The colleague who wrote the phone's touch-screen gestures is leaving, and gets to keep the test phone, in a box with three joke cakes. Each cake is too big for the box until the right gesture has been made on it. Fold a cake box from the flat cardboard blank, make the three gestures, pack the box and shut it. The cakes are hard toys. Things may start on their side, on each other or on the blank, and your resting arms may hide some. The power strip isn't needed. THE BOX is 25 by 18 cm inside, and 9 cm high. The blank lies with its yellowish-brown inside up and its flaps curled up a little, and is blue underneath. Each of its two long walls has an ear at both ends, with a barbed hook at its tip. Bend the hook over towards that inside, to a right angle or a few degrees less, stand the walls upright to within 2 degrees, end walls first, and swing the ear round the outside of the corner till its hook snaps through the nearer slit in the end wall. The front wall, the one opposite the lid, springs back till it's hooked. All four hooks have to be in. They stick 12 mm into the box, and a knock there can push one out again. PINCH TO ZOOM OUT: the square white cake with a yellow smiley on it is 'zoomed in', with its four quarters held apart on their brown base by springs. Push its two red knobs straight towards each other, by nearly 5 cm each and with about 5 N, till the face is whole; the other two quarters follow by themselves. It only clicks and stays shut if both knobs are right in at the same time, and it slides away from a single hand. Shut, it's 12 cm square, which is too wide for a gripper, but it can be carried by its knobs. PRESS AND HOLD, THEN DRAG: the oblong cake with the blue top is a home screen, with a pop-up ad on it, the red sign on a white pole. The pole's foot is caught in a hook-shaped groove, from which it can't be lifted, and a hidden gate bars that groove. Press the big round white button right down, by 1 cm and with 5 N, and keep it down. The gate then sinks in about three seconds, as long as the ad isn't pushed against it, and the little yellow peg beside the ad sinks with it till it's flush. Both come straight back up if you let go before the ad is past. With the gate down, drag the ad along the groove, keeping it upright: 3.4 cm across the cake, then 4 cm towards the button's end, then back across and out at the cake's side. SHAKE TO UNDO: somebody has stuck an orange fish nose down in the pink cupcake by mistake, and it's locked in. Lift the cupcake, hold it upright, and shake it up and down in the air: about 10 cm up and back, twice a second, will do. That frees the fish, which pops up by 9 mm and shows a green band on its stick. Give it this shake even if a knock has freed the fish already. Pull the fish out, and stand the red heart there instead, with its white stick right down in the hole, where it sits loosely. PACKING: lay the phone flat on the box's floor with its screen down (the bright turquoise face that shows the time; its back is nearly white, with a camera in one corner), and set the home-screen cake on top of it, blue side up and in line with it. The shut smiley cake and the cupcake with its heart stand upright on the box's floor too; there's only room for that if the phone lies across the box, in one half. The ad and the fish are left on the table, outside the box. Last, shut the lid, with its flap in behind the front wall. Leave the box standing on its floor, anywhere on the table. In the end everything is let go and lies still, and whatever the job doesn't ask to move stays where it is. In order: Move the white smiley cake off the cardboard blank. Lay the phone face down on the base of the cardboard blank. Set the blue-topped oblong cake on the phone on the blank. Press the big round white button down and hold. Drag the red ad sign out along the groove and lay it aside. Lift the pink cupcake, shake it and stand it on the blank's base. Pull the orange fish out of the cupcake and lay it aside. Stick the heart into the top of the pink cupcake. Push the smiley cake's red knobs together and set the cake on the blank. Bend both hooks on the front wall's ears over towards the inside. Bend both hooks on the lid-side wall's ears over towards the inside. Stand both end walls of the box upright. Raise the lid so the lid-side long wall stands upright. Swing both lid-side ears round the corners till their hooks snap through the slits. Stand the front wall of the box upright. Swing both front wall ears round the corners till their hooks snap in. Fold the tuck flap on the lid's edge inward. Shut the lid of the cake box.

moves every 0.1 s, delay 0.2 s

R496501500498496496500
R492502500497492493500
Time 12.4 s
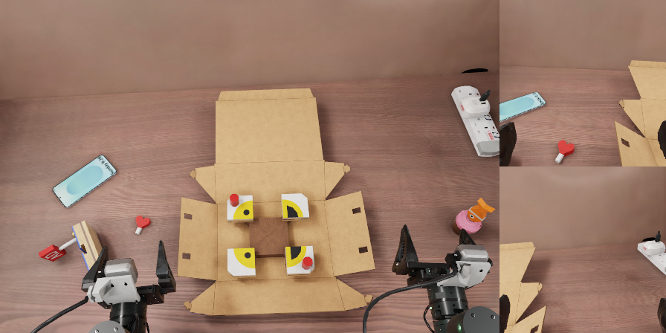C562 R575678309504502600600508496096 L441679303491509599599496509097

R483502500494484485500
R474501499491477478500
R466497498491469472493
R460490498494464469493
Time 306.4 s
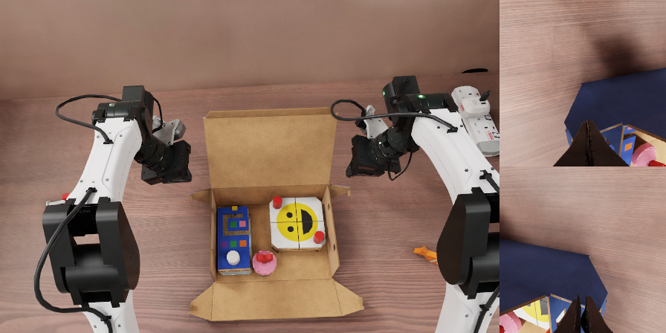C562 R547699349458591505591542501000 L460700348542591503591458504000

R501494502 L499487504504499500500
R501494502 L499487504504499500500
R501494502 L499487504504499500500
R501494502 L499488504504499500500
R501494502 L499488504504499500500
R501494502 L499489504504499500500
R501495502 L499492504503499500500
R500496502 L499493503
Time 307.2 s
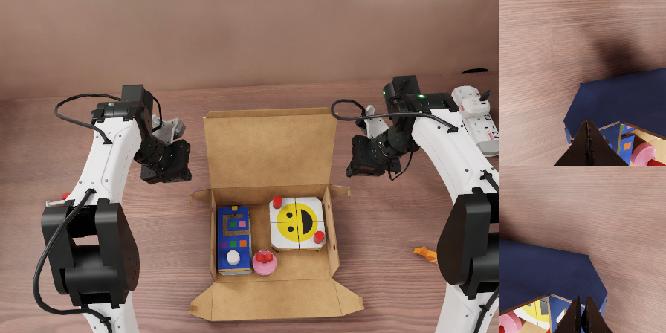C562 R547699349458591505591542501000 L460699348542591504591458504000

R500498502 L499493503
R500498501 L499493503
L499493504
L499493504
L499493503
L499493503
L499493503
L499493504
L499493503
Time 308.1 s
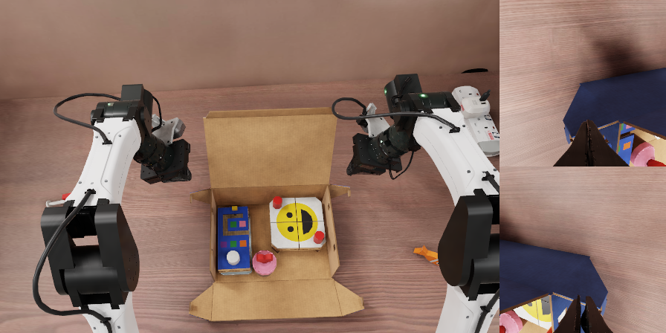C562 R547698349458591506591542501000 L460699348542591504591458504000

L499494503
L499495503
L499495503
L499495503
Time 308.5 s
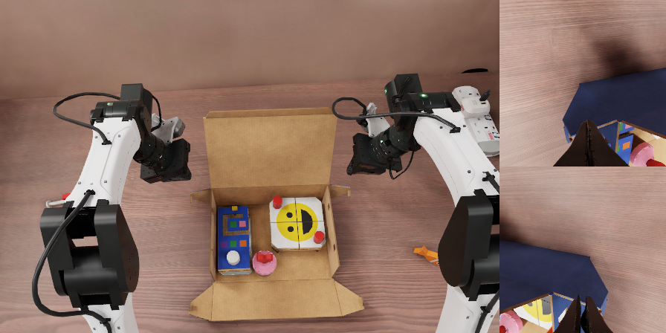C562 R547698349458591506591542502000 L460698348541591504591458503000

L499496502
L499496502
L499496502
L499496502
L499497502
L499497502
L499497502
L499497502
L499497502
L499497502
L499497502
L499498501
L499498501
L499499501
hold
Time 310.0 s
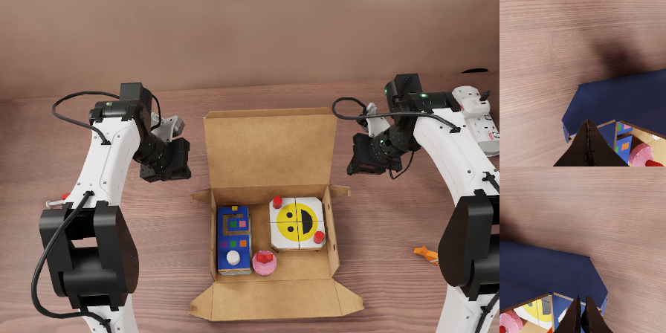C562 R547698349458591506591542502000 L460697349541591506591458503000

hold
R497511498499500500500 L502509499
R495522495497500500500 L505520496498500500500
R490537490495500500500 L510534490495500500500
R486547486493500500500 L515545487494500500500
R487533480495500500500 L513533482496500500500
R488517475497499500500 L512517474497501500500
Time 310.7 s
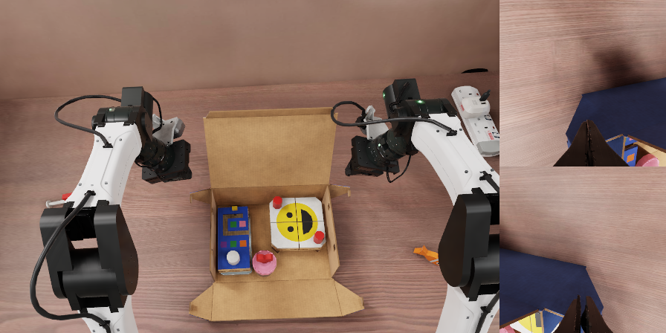C562 R546703351458590509591542502000 L460702350541591509591458503000

R492507470 L509505470
R493500470 L507499471
R489503468 L511503470
R485508468496499500500 L515509469496501501500
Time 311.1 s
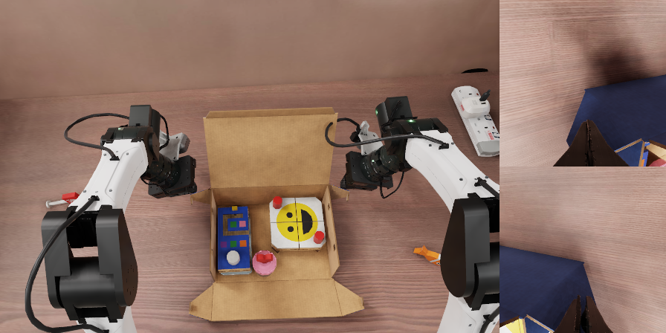C562 R545707345458590510591542502000 L462707344541590510591458504000

R484510473495499500500 L517511473495501501500
R484510477494499500500 L516511477495501501500
R490495489497500500500 L509496489496501500500
R496481498499499500500 L503482498498501500500
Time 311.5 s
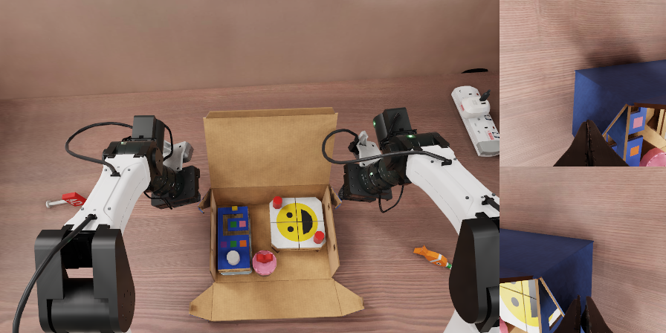C562 R542707339459590511591541503000 L465705338541591512591459503000

R501468501500499501514 L498469502500502500514
R505460506502499501505 L494461506503501500505
R501477500512502497515 L497478499512498503515
R498497494520506494512 L500498493519495507512
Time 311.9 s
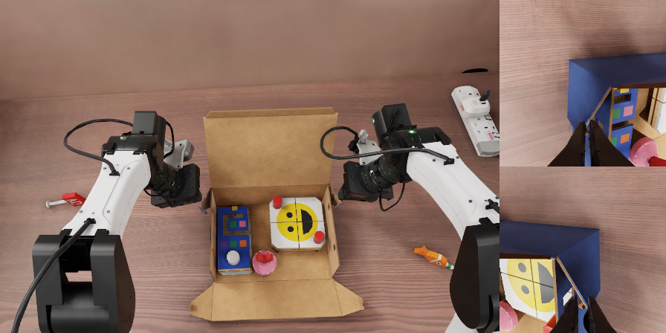C562 R542701337460591509591541501005 L465700337540591510591459504005

R499510484523510490529 L501510484523490511529
R499516480523514488521 L500516481523487512521
R502516484522515485529 L500517483522486515529
R505516486520516483520 L496517485520485517519
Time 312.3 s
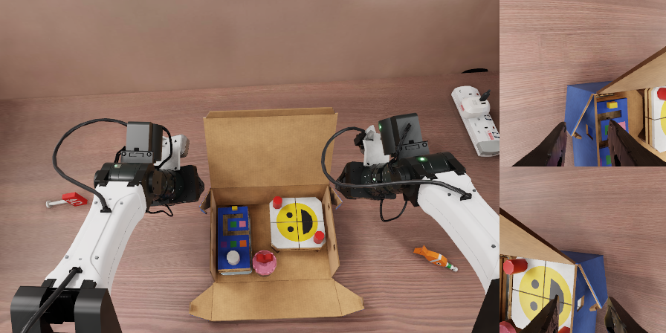C562 R541694339463584539593536509033 L465693338534585540593464497034

R505519495510512476518 L497519493509489523518
R505522502501509471509 L497520500500491529509
R506522507498507474506 L495522506497494526507
R506520511499505480500 L494523510498495520500
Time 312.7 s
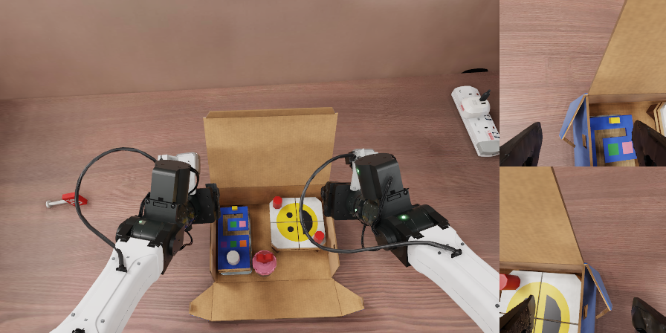C562 R538695336480576562598520507063 L469694335517577562598480498064

R508520510500504488500 L491526509498496513500
R506524509499502492500 L494528508498498509500
R504526506498501494500 L496529505497500507500
R504529502496500495500 L496530502496500506500
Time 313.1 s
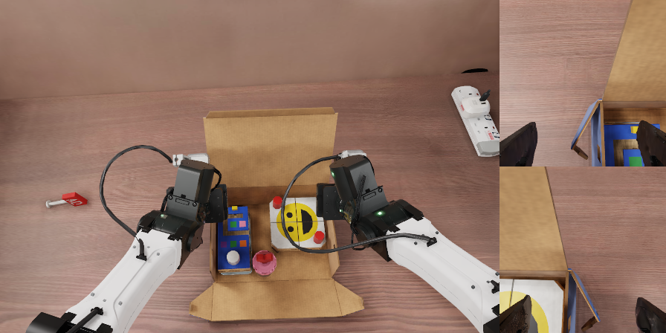C562 R539699339495577563600504502066 L468698338502578563600495503068

R504526498495499495500 L496528497495501505500
R504524494495499495500 L496526494494501505500
R505523493495499495500 L497525492493501505500
R505522493494499495500 L497524493494501505500
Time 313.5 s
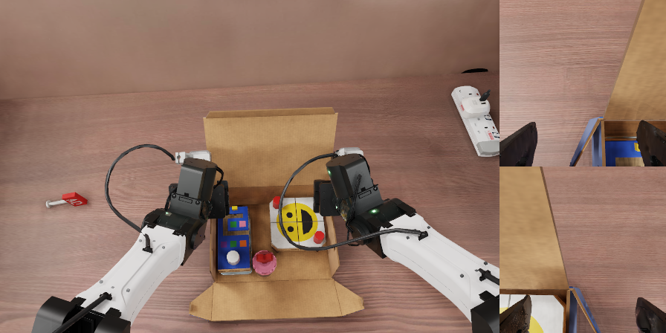C562 R539701342496576565600504502066 L468699341501576565600495504068

R504521493494499495500 L497523493494501505500
R504520494495499496500 L497523493494501505500
R504520494495500496500 L497523493494501505500
R504521494494500496500 L497523493494501505500
R504520494494500496500 L497523493494501505500
R504520494495500496500 L497523493494501505500
R504520494495500496500 L498519493495501504500
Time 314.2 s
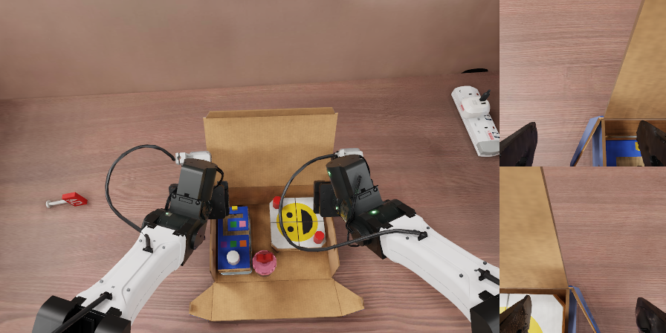C562 R539701341496576565600503502066 L468700341501577564600496503068

R504520494494500496500 L498510496497500503500
R504520494495500496500 L499504498
R504520494495500496500 L499502499
R504520494495500496500 L500502499
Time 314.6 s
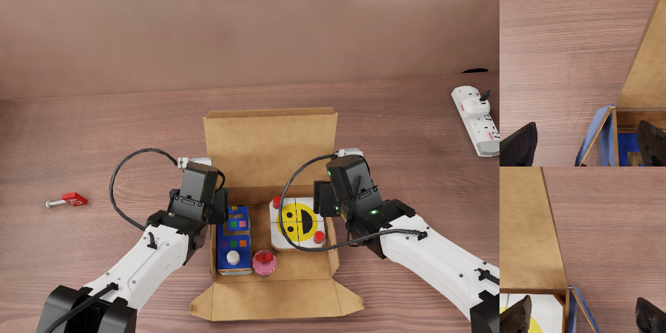C562 R539701341496576565600503502066 L467705339499580561600499503068

R505520494495500496500 L500502499
R504520494495500496500 L500502499
R504520494494500496500 L500502499
R504520494494500496500 L500502499
R504520494495500496500 L500502499
R504520494495500496500
R500500500500500500500 L500500500
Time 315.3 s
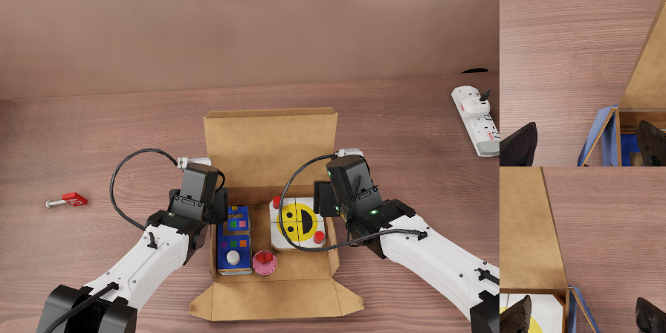C562 R539701341496576565600503502066 L467705339498580561600500504068

L500500500
hold
R500502500
R500503500
